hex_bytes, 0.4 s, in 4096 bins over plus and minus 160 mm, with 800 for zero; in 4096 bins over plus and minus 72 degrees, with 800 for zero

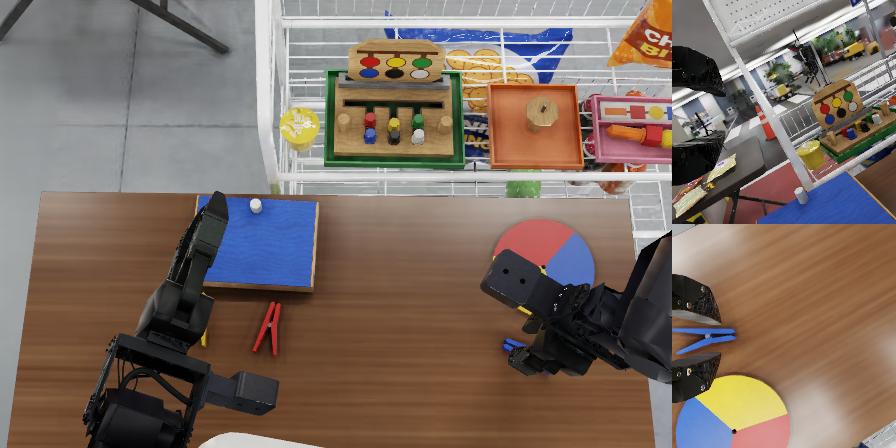R 241 1009 165, -15 98 10, 50 -1 87, 31. L -141 840 290, 19 25 95, -48 87 -13, 38. Camera 1070, 0 95 31, 100 0 0

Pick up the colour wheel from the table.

7D07FE8FC8017FF801AE480080080080080080096F
